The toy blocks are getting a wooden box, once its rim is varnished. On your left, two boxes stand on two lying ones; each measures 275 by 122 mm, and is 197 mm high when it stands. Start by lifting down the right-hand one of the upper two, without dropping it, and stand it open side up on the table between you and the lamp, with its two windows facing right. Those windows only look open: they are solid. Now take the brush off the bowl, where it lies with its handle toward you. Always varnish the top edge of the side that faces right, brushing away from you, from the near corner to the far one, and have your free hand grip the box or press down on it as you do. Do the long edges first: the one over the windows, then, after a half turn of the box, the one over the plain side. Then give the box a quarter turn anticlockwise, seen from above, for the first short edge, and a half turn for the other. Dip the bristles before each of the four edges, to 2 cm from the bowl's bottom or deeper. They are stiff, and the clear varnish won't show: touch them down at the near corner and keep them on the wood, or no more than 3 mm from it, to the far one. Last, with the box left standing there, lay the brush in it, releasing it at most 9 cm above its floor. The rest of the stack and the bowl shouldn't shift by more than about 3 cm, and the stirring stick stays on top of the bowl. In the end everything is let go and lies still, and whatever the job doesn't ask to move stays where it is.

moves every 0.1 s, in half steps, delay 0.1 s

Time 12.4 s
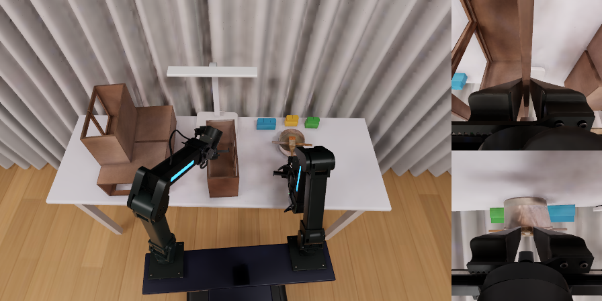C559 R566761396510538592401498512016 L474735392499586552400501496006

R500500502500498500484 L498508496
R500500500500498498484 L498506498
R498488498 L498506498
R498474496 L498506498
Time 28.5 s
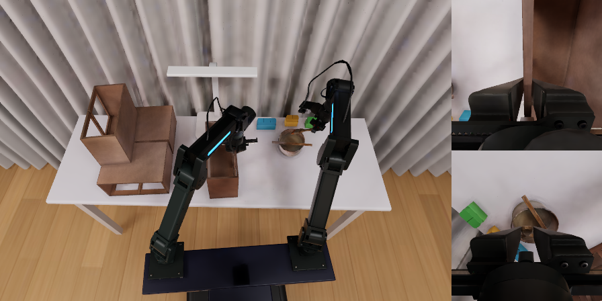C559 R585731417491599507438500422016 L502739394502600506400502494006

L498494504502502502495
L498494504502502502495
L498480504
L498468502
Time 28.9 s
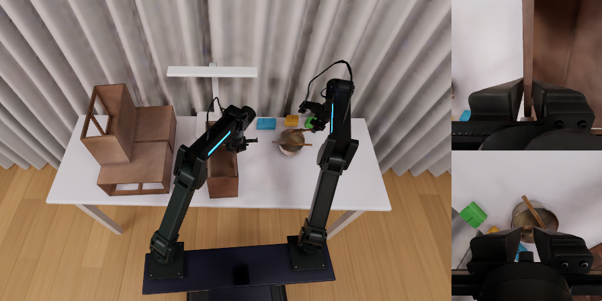C559 R585731417491599507438500422016 L502739394502600506400502495006

L496458500
L496454500
L496470500
L494484498
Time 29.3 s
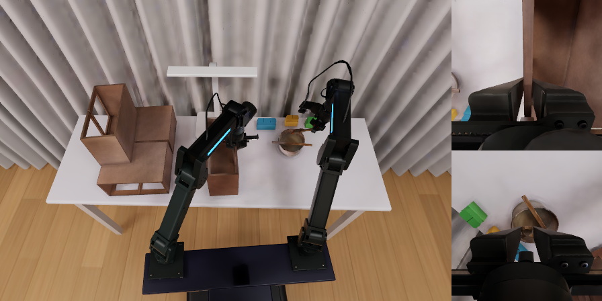C559 R585731417491599507438500422016 L503733395502600506400502495006

L494492500
L496494500
L498492502
L498492502
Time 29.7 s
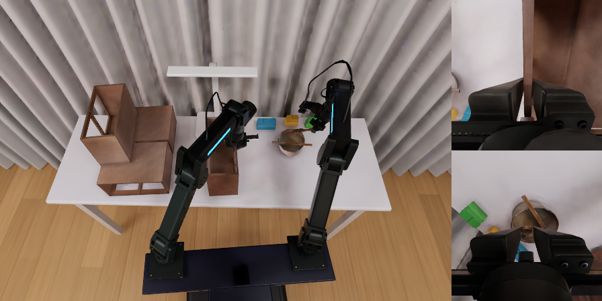C559 R585731417491599507438500422016 L502733394502600505400502495006

L496494502
L496496502
L498496502
L498496502
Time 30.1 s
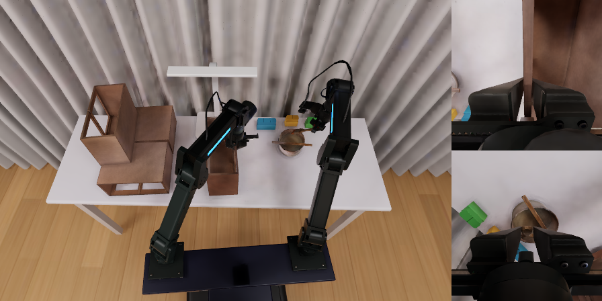C559 R585731417491599507438500422016 L502732394501600506400502495006

L498496500
hold
hold
hold
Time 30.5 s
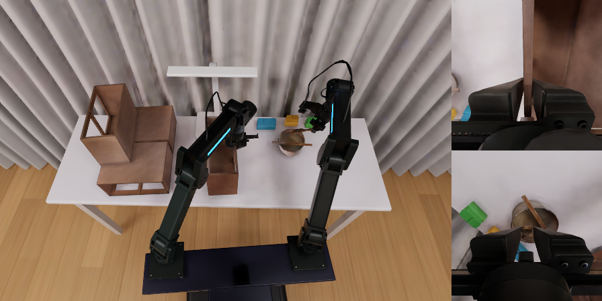C559 R585731417491599507438500422016 L502732394501600506400501495006

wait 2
L500500498500506500495
L500500494500512500495
L501500488500526500495
L501500484500538498495
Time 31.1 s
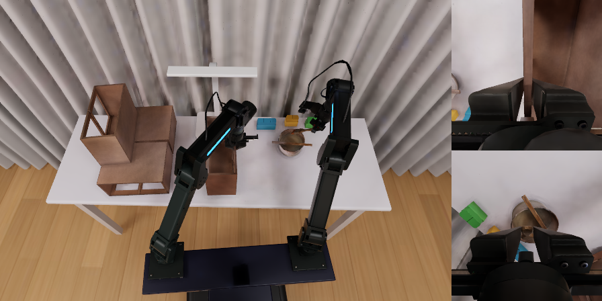C559 R585731417491599507438500422016 L502732394501600506400501500006

L501500480502548498495
L501500478500554496495
L503500478500558496495
L503500478500558496495
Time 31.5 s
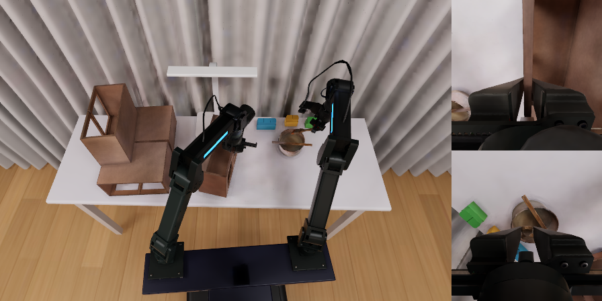C559 R585731417491599507438500422016 L500732389502600505404500527006

L501500480500558496495
L499500482500558494495
L497500484500558494495
L495500486500558494495
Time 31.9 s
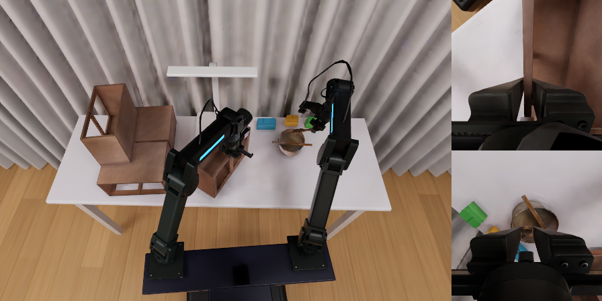C559 R585731417491599507438500422016 L498732384503600503419501558006

L493498490500558494495
L493498490500558492495
R500506500 L493498492500558492495
R498514502498500500490 L492498494500558492495
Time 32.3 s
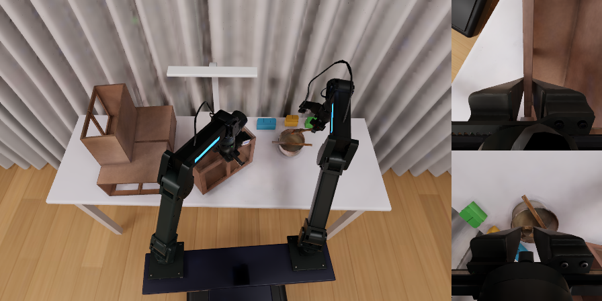C559 R585731417491599506438499422016 L495732381504600500443502582006

R496524504496500498490 L490498495500558492495
R494532506496500496490 L490498497501558490495
R496546508497500492490 L490498499501558490495
R498554508495502490490 L492498500499558490495
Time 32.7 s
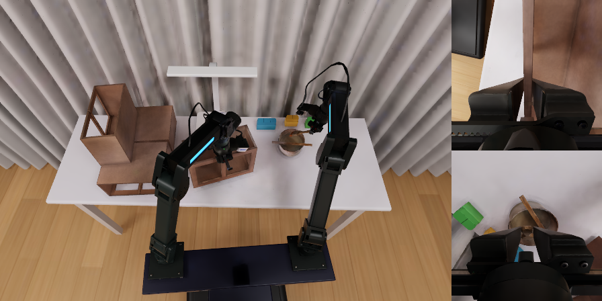C559 R583736417491600504439498421016 L490732379504600497474504596006

R497556510495502490490 L494498502499558490495
R495556510495502490490 L494498500499558490495
R497548510495502490490 L492498502499558488495
R500542508497502490490 L492498503497558488495
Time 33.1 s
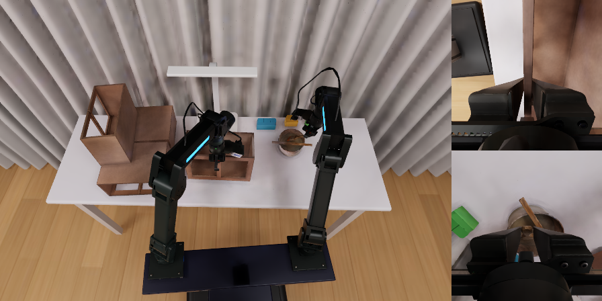C559 R582746419496600501439498421016 L485732379502600495508505600006

R502530504497502492490 L494498508497558488495
R502522504498502494490 L498498508497558488495
R504514502 L499500512497558488495
R504506500 L501500514497558486495
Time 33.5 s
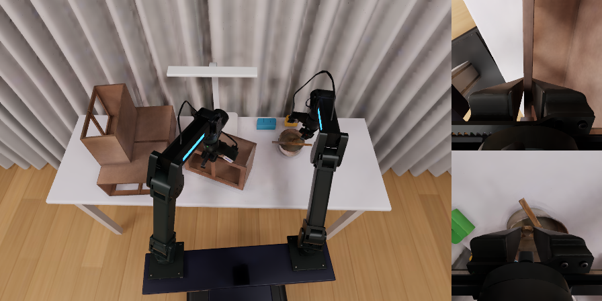C559 R581751420499600499439498421016 L480731380500600493541507591006

R508488497502502498490 L501500516497558486495
R510474495502502500490 L501500516495558486495
R517442491508502506490 L505502516495558488495
R521416485509500511490 L505502516495558488495
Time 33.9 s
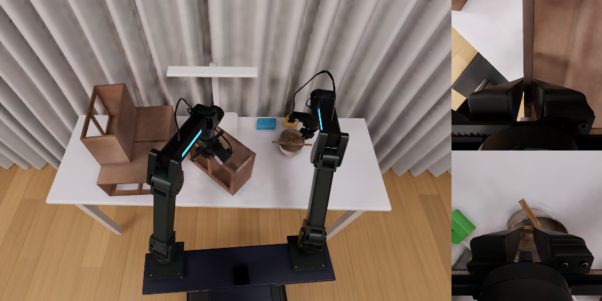C559 R582750419498600500438499421016 L476731383498600492569507572006

R514402473511500513490 L507502516493556486495
R502402460511500515490 L509502517493556486495
R480420439509500513490 L511502517493556486495
R465436426507502510490 L513502517493558486495
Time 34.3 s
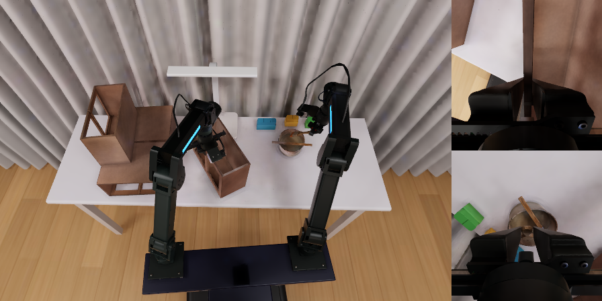C559 R583733414490599507438499422016 L473731387494600492589509544006

R455448421507502508490 L515502515491554485495
R451454425510502507490 L517504511491548485495
R449456423508504506490 L520504505491536485495
R449456423508504506490 L520504499491526485495
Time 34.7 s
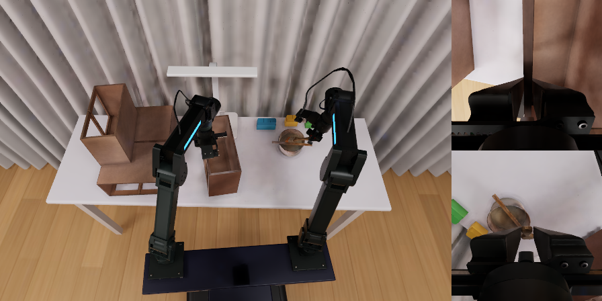C559 R575723398485598510438498422016 L472731392492599493598509515006

R449458421508504506490 L520504495491514485495
R449458421508504506490 L521506491491506485495
R449458421508506506490 L521508489491502485495
R449458419506506506490 L523508489491500485495
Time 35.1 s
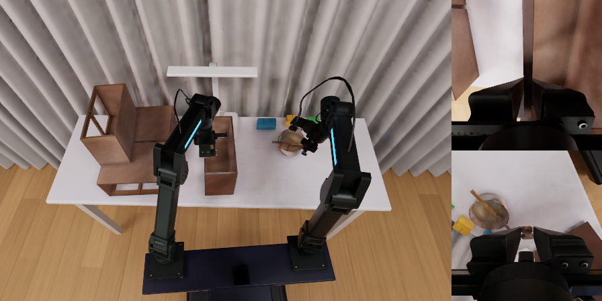C559 R565715383482597514437500423016 L471731393491599493599509506006

R449458417506506506490 L523510489491500485495
R447460415505504508490 L523510489491500485495
R441464418504506506490 L523512489491500485495
R435470422504506506490 L523514489491500485495
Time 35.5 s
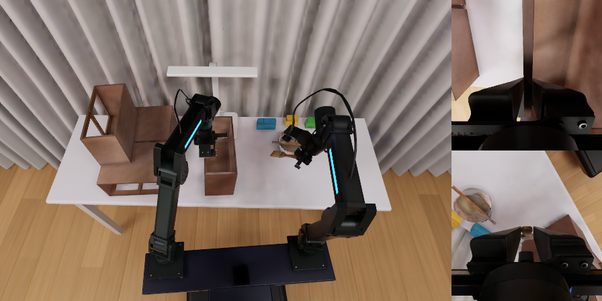C559 R555707368478596518436500423016 L471731393491599493599510506006

R428478429502508504490 L523526489491500485495
R426482435502508500490 L523536489493500486495
R421490445500510498490 L523540489493500484495
R419494453500512498490 L523538491493500484495
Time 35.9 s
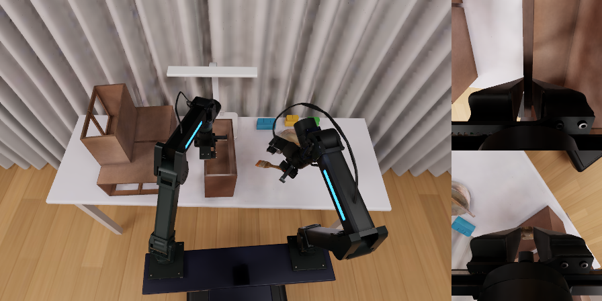C559 R539703354476595519436499423016 L471735393490599492599510506006

R424508463500514498490 L524522494495500484495
R432518472504514498490 L523516489493500486495
R455524487506512498490 L525514490493500486495
R472526498506510500490 L525514490491500485495
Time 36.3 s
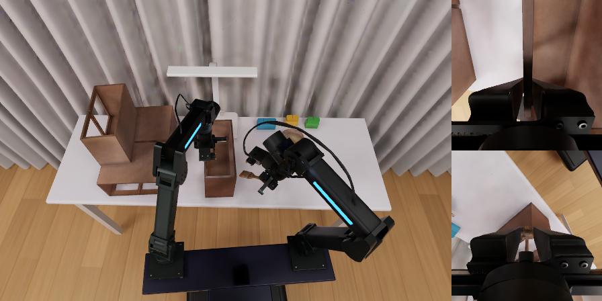C559 R525705345477596517435498424016 L471737393492599493599509506006

R490514507506508498490 L525514490491500485495
R497502510506504500490 L525514490491500485495
R503496510508504500490 L525514490491500487495
R503496510508504500490 L521510489493500490495
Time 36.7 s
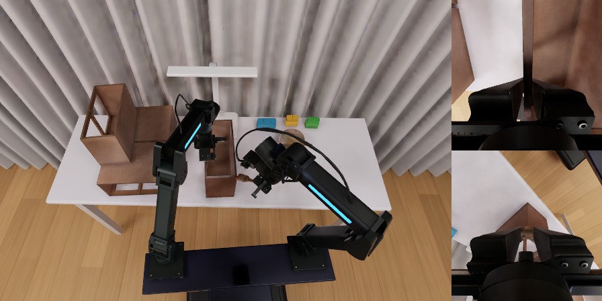C559 R522708345478596517433498426016 L472738393493599492600507506006

R503496508506502500490 L515508491495500492495
R503496508506502500490 L506504492
R504496506 L502502494
R502498504 L500500496
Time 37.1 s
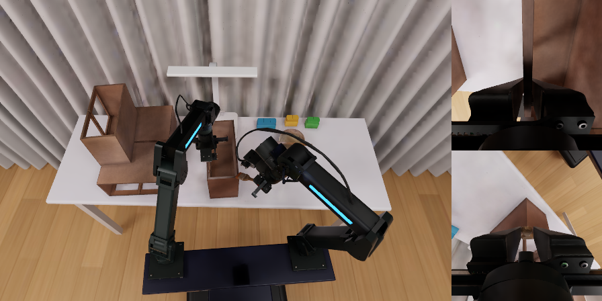C559 R522708345478596519432499426016 L474739392498599490600503506006

hold
hold
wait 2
R504510498
R506522496
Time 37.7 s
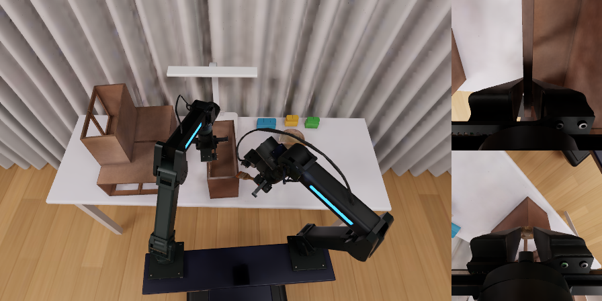C559 R522708346478595520432500427016 L474739392498599490600503506006

R504522498
R500516502
R497508514502502500490
R497504520500504500490
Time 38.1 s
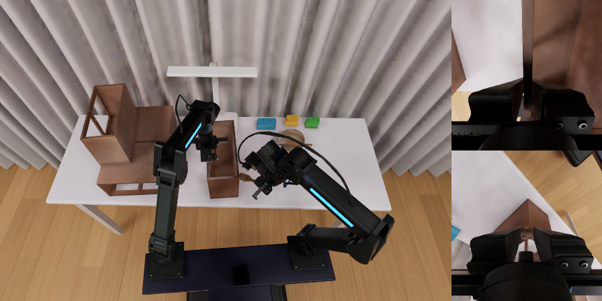C559 R523711346478595521431500427016 L474739392498599490600502506006

R492504538500508498490
R489502551500512498490
R488502561500514500490
R490500564500514500490
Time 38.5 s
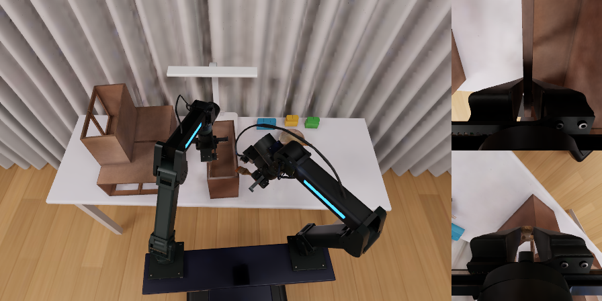C559 R521712353479595521428500431016 L474739392498599490600502506006

R488500563500512500490
R486500563500512500490
R488500563500510500490
R490500564500510500490
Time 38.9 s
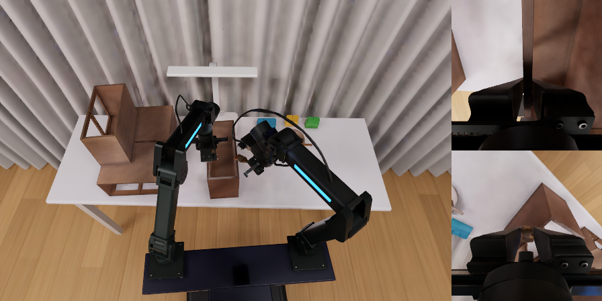C559 R519713365481596523422500437016 L474739392498599490600502506006

R490500564500510500490
R488502563500510500490
R488502563500510500490
R490502564500508500490
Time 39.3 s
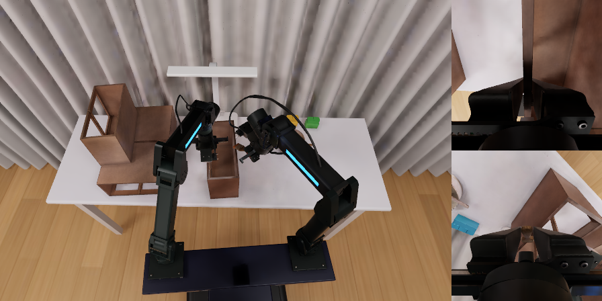C559 R517713377483596524418500442016 L474739392498599490600502506006

R492502566500508500490
R492502564500508500490
R492504564498508500490
R492504562498506498490
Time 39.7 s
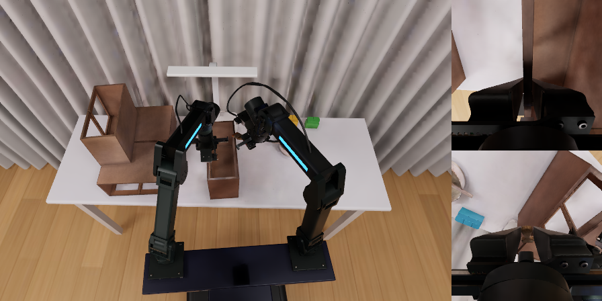C559 R516713390484595526415500447016 L474739391498599489600502506006

R492506562498506498490
R492508562498506498490
R495508554498506500490
R497508544496506500490
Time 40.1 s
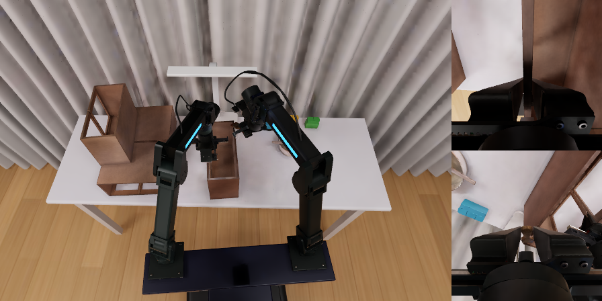C559 R514713402485595527413500450016 L474739391498599489600502506006

R498494528498502500490
R499484518500500500490
R508470506506500504490
R516466499508500506490
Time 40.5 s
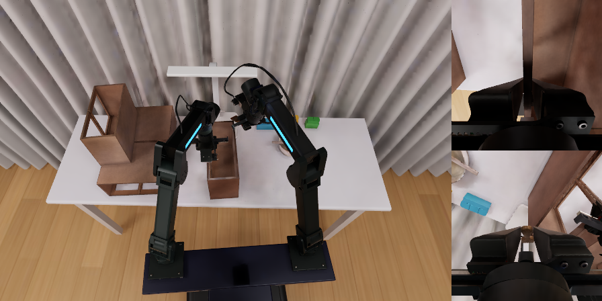C559 R514711408485595528412500452016 L474739391498599489600502506006

R512478497506500504490
R502490500
R496504500
R496504500
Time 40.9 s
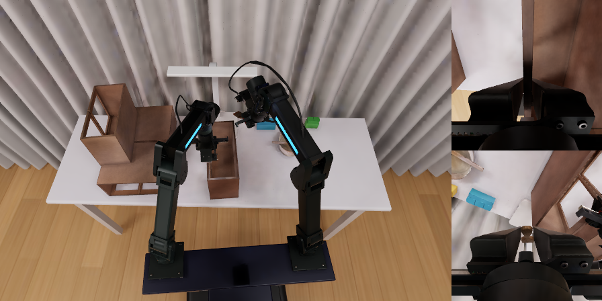C559 R516706408484593532412501453016 L474739391498599489600502506006

R496504500
R496504500
R496504500
R498504500
hold
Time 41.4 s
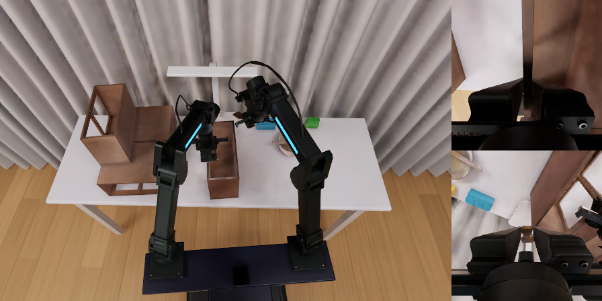C559 R516707408483593532412500452016 L474739391498599489600502506006

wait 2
R516500503498496498490 L500482500
R534500504496492498490 L500464500500496500495
R570498508492486494490 L501468488500482500495
R595498512489480491490 L507478478500466494495
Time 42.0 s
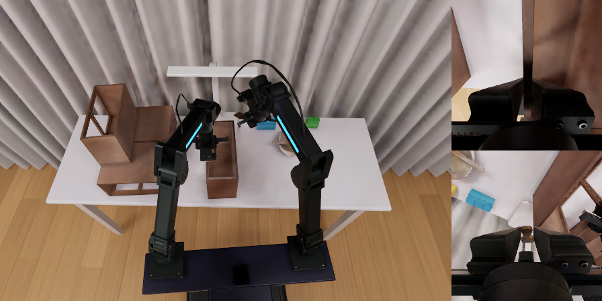C559 R519707408483594530414500449016 L473737391495599489600506506006

R612506511487476489490 L514486471500452492495
R616514507487474487490 L518486469503442490495
R610524505487474489490 L522488471505438488495
R608532507489476491490 L526488472505438488495
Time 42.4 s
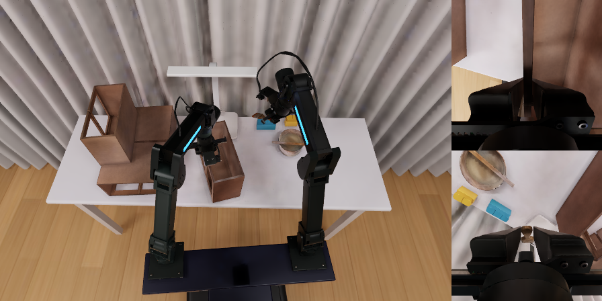C559 R540708412486597521420502439016 L472736385495599487594509532006

R604546506488480493490 L530488474505438488495
R602552508490480495490 L532488476505436488495
R598556508490482495490 L533488480505436488495
R598560510492482496490 L533488484507436488495
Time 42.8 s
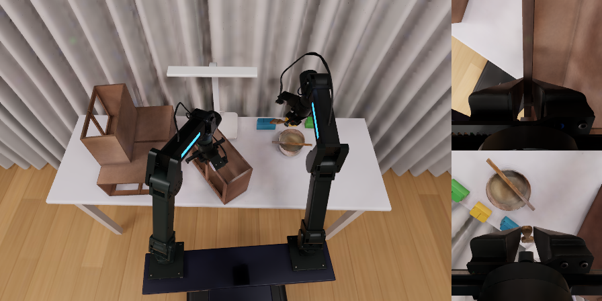C559 R561716413489598513428501431016 L474736378498599488577510563006

R596560510492482496490 L533488490507436488495
R597562512492482494490 L534488494507436488495
R579576513491486491490 L536490500507436490495
R559590514489488487490 L536488504507436490495
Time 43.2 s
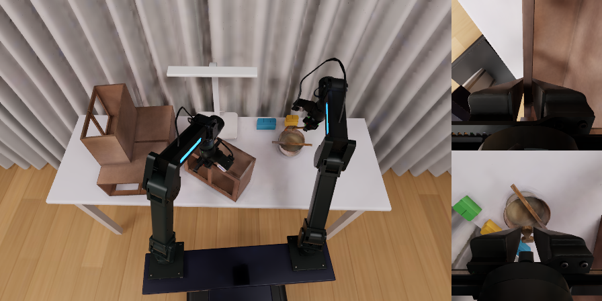C559 R579729416491599507434500425016 L478735374501599488550510586006

R521602513487492487490 L536490508509436491495
R497606512485496485490 L531488510508436493495
R485582511489498487490 L531488512508444493495
R486558507493500490490 L527488516508448495495
